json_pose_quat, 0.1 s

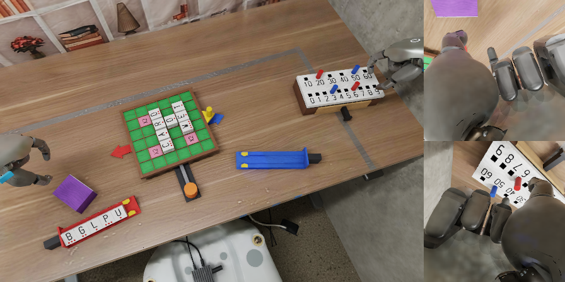R 491 -601 135, 2 1 -100, -98 19 -2, 43, tips -67 -137 232, -62 -190 232, -30 -138 133, -6 -138 135, 8 -150 123. L 530 291 150, 0 0 -100, 100 -1 0, 40, tips -67 140 221, -68 192 223, -35 150 122, -17 156 123, 5 158 114. Camera 173 11 783, 41 -15 -90, -35 -94 0
{"right": {"position": [0.491, -0.601, 0.135], "rotation": [0.009, -0.636, 0.772, -0.002], "gripper": 0.043, "thumb": [-0.067, -0.137, 0.232], "index": [-0.062, -0.190, 0.232], "middle": [-0.030, -0.138, 0.133], "ring": [-0.006, -0.138, 0.135], "little": [0.008, -0.150, 0.123]}, "left": {"position": [0.530, 0.291, 0.150], "rotation": [0.001, -0.712, -0.702, 0.000], "gripper": 0.040, "thumb": [-0.067, 0.140, 0.221], "index": [-0.068, 0.192, 0.223], "middle": [-0.035, 0.150, 0.122], "ring": [-0.017, 0.156, 0.123], "little": [0.005, 0.158, 0.114]}}

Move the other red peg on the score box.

{"right": {"position": [0.461, -0.616, 0.149], "rotation": [0.005, -0.636, 0.772, -0.001], "gripper": 0.045, "thumb": [-0.066, -0.138, 0.232], "index": [-0.062, -0.189, 0.232]}, "left": {"rotation": [0.001, -0.712, -0.702, 0.001], "gripper": 0.042, "thumb": [-0.067, 0.141, 0.221], "index": [-0.068, 0.191, 0.222]}}
